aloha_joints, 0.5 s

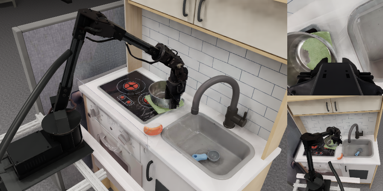R joints -17 23 13 11 54 -1, 338 -80 109, 4 11 -99, -38 -92 -12, 27. Camera -184 -579 658, 51 63 -59, 78 -63 0
[-0.290, 0.403, 0.223, 0.199, 0.948, -0.016, 0.52]

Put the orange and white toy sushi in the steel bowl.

[-0.331, 0.231, 0.285, 0.145, 1.057, 0.018, 0.99]
